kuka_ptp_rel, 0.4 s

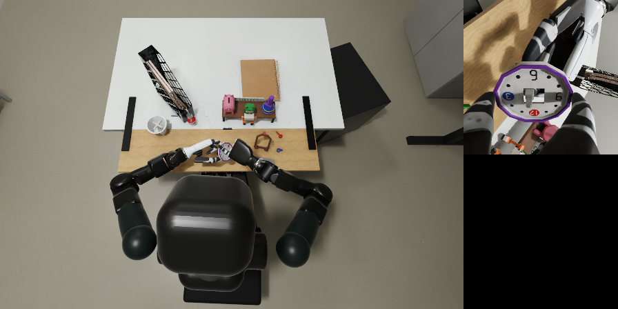R joints -40 -36 55 -29 -66 10 25, 385 -4 144, 50 59 -63, 25 60 76, 76, tips 13 15 207, 18 108 203, -3 55 138, -25 64 135, -47 75 136. L joints -40 37 -62 6 -18 -16 2, 381 10 112, -32 -94 8, 95 -32 -1, 37, tips 7 46 189, 16 136 186, 25 88 133, 47 96 126, 69 107 120. Camera 31 -35 1120, 32 0 -95, 4 -100 1

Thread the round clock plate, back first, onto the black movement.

R: PTP_REL {A1 0.09, A2 -1.42, A3 0.24, A4 0.39, A5 -1.81, A6 -2.34, A7 -3.36}
R: GRIP(31.2)
L: PTP_REL {A1 0.04, A2 -0.15, A3 -0.02, A4 1.35, A5 0.01, A6 -1.11, A7 -0.34}
L: GRIP(0.0)
